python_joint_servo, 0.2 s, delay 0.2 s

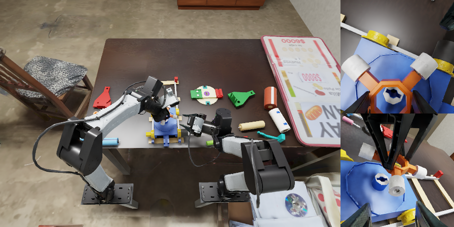R joints 6 82 20 37 -54 -52, 291 -83 125, 44 86 -24, 82 -27 50, 43. L joints -31 98 73 -39 16 29, 328 1 127, 23 -46 -86, -89 -45 0, 39. Camera -98 -2 843, 51 -2 -86, -2 -100 2
right.servo_j([0.107, 1.435, 0.347, 0.650, -0.951, -0.912])
right.gripper.move(0.043)
left.servo_j([-0.536, 1.709, 1.276, -0.676, 0.276, 0.502])
left.gripper.move(0.039)

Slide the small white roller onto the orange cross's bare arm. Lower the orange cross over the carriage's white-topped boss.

right.gripper.move(0.044)
left.servo_j([-0.534, 1.726, 1.203, -0.603, 0.273, 0.496])
left.gripper.move(0.000)
